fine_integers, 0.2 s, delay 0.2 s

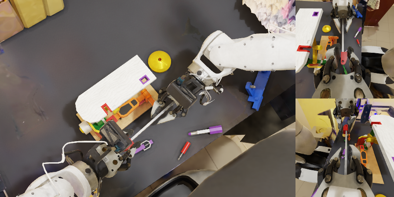R 339 -70 169, -15 96 -24, 99 16 1, 18. L 325 14 184, 12 -86 -50, -99 -13 -1, 20. Camera 208 46 1001, 22 -15 -96, -56 -83 0
33852,-7036,16944,-12518,-14785,-9849,1767,32505,1385,18435,17034,-15002,9974,1983

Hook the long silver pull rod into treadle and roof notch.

34386,-9718,17666,-12576,-14765,-9915,1825,32499,1392,18430,17039,-15002,9969,0
